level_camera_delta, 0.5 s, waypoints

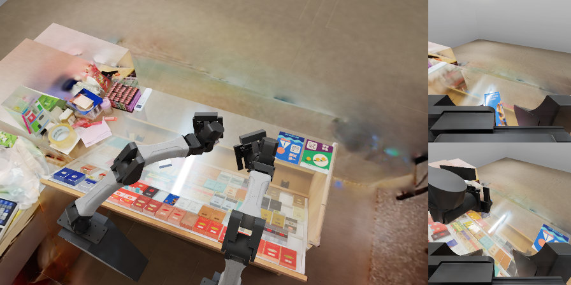R 123 1089 587, -28 59 76, 94 1 34, 72. L -24 1157 776, 6 35 94, 100 -6 -4, 73. Camera 1223, 0 86 52, 100 0 0

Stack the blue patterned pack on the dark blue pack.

R500500500500500500499 L500508506500500500499
